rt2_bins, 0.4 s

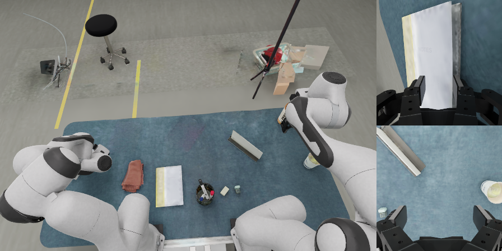R 351 -449 335, 0 0 -100, 2 -100 0, 81. L 411 586 41, 37 61 -70, -34 -61 -72, 35. Camera -108 28 1192, 52 -2 -85, -7 -100 -2

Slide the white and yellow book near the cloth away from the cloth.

0 128 128 128 128 128 128 12 130 132 135 128 128 130 151
